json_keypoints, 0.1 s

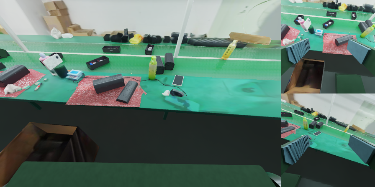R 263 -473 410, 94 1 -33, 11 -96 27, 86. L 421 474 410, 79 -1 -62, 1 -100 4, 86. Base. Head 0 46. Camera 139 -1 527, 70 1 -71, 2 -100 -1
{"right": {"points": [149.6, -474.3, 450.3, 257.0, -422.6, 395.6, 268.3, -523.9, 424.7]}, "left": {"points": [326.9, 475.2, 483.9, 421.8, 420.7, 411.5, 420.5, 526.7, 407.7]}, "base": [0.0, 0.0, 0.000], "head": [0.000, 0.797]}

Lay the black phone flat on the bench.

{"base": [7.1, 7.0, -0.002]}
